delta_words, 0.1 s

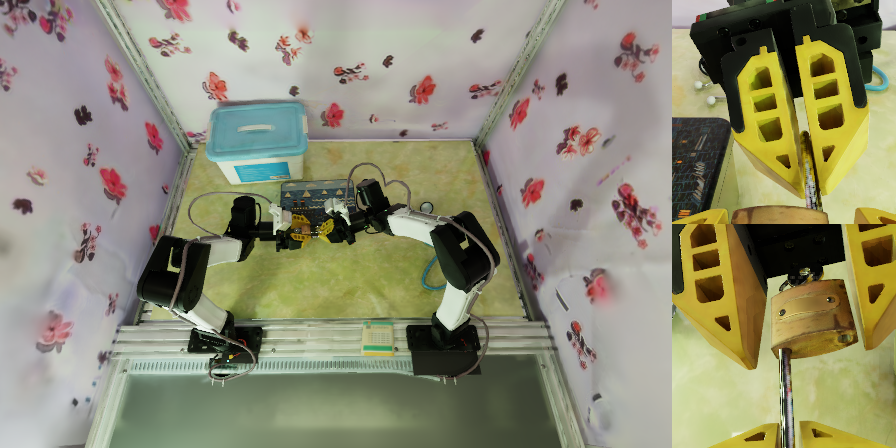R -40 814 433, -92 34 -17, -11 21 97, 4. L -82 803 437, 99 14 8, 9 1 -100, 39. Camera 950, 0 87 50, 100 0 0

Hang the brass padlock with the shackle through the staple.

R close 4 L left 10 up 8 away 1 tipaway 1 tipleft 6 close 1
